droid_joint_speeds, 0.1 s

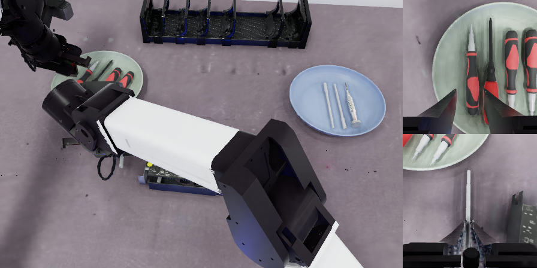R joints 58 144 124 -47 25 43, 355 154 35, 52 10 -85, 18 -98 0, 5. L joints 1 123 101 -47 5 17, 497 298 67, 33 -9 -94, -28 -96 0, 30. Camera -38 -41 621, 59 7 -81, 11 -99 0

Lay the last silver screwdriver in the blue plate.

[-0.02, -0.08, 0.24, -0.34, -0.01, -0.02, 1.00, -0.01, -0.15, 0.00, -0.19, 0.12, 0.36, 0.65]
